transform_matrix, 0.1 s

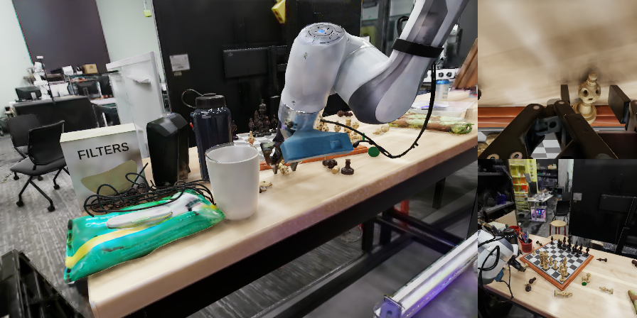R 423 162 17, 48 -17 -86, 33 94 0, 45. Camera -68 576 266, 82 -47 -32, -52 -85 -8
matrix: -0.811 0.334 0.480 0.423 0.288 0.943 -0.168 0.162 -0.509 0.002 -0.861 0.017; gripper: 0.045

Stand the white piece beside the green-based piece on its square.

matrix: -0.811 0.333 0.481 0.423 0.288 0.943 -0.168 0.162 -0.509 0.002 -0.861 0.017; gripper: 0.041
